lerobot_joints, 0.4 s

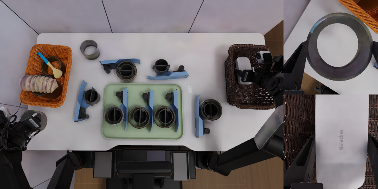R joints -24 111 -81 28 18 -20, 411 -460 78, 55 6 -83, 2 -100 -6, 60. L joints 36 66 -60 48 -2 0, 177 447 162, 45 30 -84, 56 -83 0, 81. Camera 145 4 847, 20 1 -98, 1 -100 -1
{"right_j1.pos": -24.5, "right_j2.pos": 111.0, "right_j3.pos": -81.1, "right_j4.pos": 28.3, "right_j5.pos": 18.0, "right_j6.pos": -19.6, "right_grip.pos": 64, "left_j1.pos": 36.4, "left_j2.pos": 66.0, "left_j3.pos": -60.0, "left_j4.pos": 47.7, "left_j5.pos": -2.1, "left_j6.pos": 0.3, "left_grip.pos": 87}

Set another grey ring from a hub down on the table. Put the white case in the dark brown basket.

{"right_j1.pos": -24.5, "right_j2.pos": 111.6, "right_j3.pos": -75.9, "right_j4.pos": 22.2, "right_j5.pos": 18.0, "right_j6.pos": -19.5, "right_grip.pos": 20, "left_j1.pos": 43.5, "left_j2.pos": 64.8, "left_j3.pos": -48.9, "left_j4.pos": 37.5, "left_j5.pos": -3.4, "left_j6.pos": 1.5, "left_grip.pos": 43}
